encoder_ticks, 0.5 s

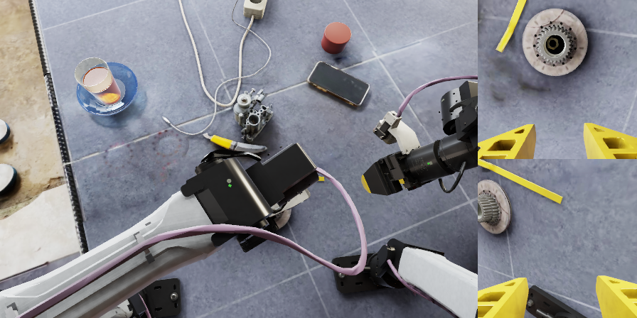R joints -20 74 51 -78 -26 -37, 170 -246 111, -1 47 -88, 25 -86 -45, 49. L joints -63 86 73 -69 0 4, 128 4 145, 6 -13 -99, -92 -40 0, 35. Camera 59 34 694, 30 -4 -95, -12 -99 0
1820,2891,2632,1162,1755,1625,49,1331,3026,2873,1268,2053,2088,35

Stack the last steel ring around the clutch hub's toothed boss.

done
